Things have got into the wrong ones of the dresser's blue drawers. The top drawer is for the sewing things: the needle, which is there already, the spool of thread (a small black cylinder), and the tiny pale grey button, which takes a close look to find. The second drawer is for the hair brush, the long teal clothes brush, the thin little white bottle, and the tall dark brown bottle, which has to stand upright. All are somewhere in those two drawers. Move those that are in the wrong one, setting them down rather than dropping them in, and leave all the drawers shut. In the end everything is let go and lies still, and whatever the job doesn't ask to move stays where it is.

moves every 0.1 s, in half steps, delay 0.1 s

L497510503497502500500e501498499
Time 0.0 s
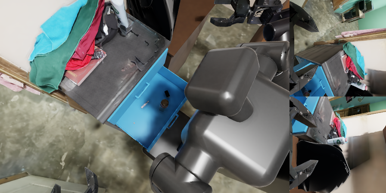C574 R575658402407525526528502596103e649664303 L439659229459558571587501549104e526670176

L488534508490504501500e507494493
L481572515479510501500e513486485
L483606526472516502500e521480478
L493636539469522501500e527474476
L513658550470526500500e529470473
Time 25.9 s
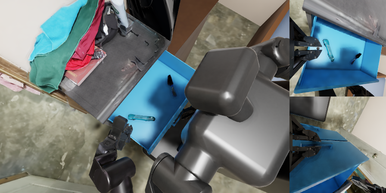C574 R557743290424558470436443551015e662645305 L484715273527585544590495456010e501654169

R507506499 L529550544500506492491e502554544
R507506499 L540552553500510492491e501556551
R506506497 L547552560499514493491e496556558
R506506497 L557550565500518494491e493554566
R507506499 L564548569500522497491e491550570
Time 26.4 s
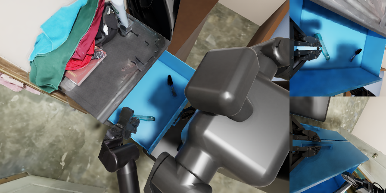C574 R557743290424558470436443551015e662645305 L494729284536584540585488449010e501668181

R507506499 L569546570497526500491e487548577
R506506497 L573540571497530503491e482542584
R506506497 L573536568495534507491e481536586
R507506499 L571536563497536511491e478528588
R507506499 L566532557498538515491e476520587
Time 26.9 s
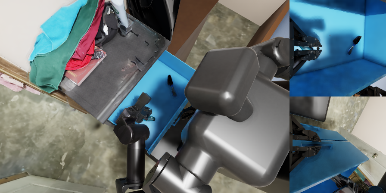C574 R557743290424558470436443551015e662645305 L512740299543586527570487429010e498678200

R507506499 L556532546496540520491e475514585
R506506497 L549530539495542524491e476508587
R506506497 L537528531495540527491e477502584
R507506499 L526526528496538528491e477498578
R507506499 L512526522497536530491e477492573
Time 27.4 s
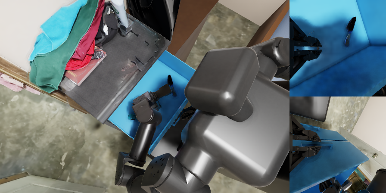C574 R557743290424558470436443551015e662645305 L525749308531594510543495410010e493681220

R506506497 L502522517497536530491e479490566
R506506497 L492520512496532531491e482488560
R507506499 L487518512496526528491e484488553
R507506499 L485514511498522524491e485488543
R506506497 L481510509499518520491e487488533
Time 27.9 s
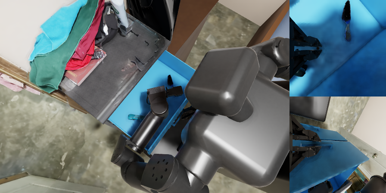C574 R557743290424558470436443551015e662645305 L525754311509600501518499402010e489679234

R506506497 L484508506501514516491e491490522
R507506499 L487504504500508511491e494494514
R507506499 L493502501498504504491e498498507
R506506497 L496500501
R506506497 L496500501
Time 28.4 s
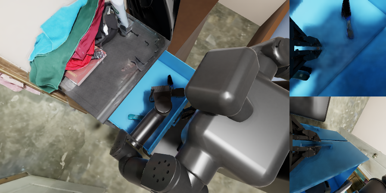C574 R557743290424558470436443551015e662645305 L523756312500600500510500400010e487677239

R507506499
R507506499 L496502501
R506506497
R506506497
R507506499
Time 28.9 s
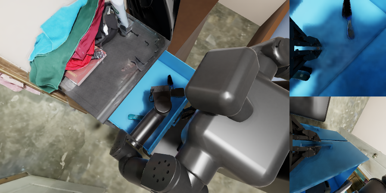C574 R557743290424558470436443551015e662645305 L522756312500600500510500400010e487677239

R507506499
R506506497 L500502500
R506506497
R507506499 L500504500
R507506499 L501506499
R506506497 L501506499
R506506497 L501506499
R507506499 L501508499
R507506499 L501508499
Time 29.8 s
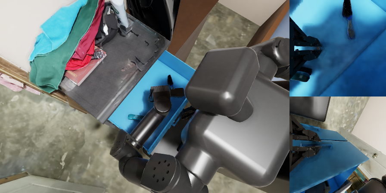C574 R557743290424558470436443551015e662645305 L522757313499600500510500400010e487677239

R506506497 L503506497e494496505
R506506497 L503506497e493494507
R507506499 L500504500
R507506499 L500504500
R506506497 L501506499
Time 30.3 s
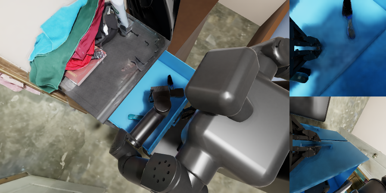C574 R557743290424558470436443551015e662645305 L522758313500600500510500400010e487677240

R506506497 L503508497
R507506499 L503506497
R507506499 L503506494
R506506497 L504506496
R506506497 L503506494
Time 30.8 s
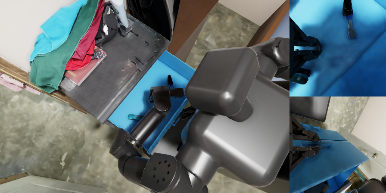C574 R557743290424558470436443551015e662645305 L522759313499600500510500401010e487677240

R507506499 L504508496
R507506499 L504508496
R506506497 L503508494
R506506497 L500500500
R507506499
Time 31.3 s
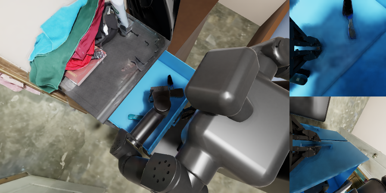C574 R557743290424558470436443551015e662645305 L522760313499600500510500400010e487677240

R507506499
R506506497
R506506497
R507506499 L500500500500500500540
R507506499 L500500500500500500540
R506506497 L500500500500500500540
R506506497 L500500500500500500522
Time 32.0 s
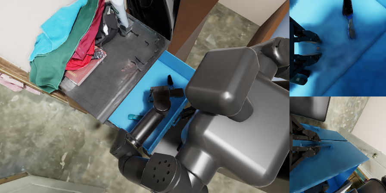C574 R557743290424558470436443551015e662645305 L522760313500600500510500400040e487677240

R507506499 L500500500500500500510
R507506499
R506506497
R506506497
R507506499
R507506499 L496476496
R506506497 L493452493500502500500
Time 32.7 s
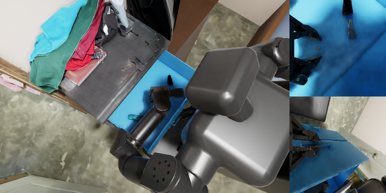C574 R557743290424558470436443551015e662645305 L522759313500600500510500400056e486676239

R506506497 L475436479503510500500
R507506499 L459434464503516500500
R507506499 L445436455501516501500
R506506497 L444436454503516503500
R506506497 L451444458503514503500e441444459
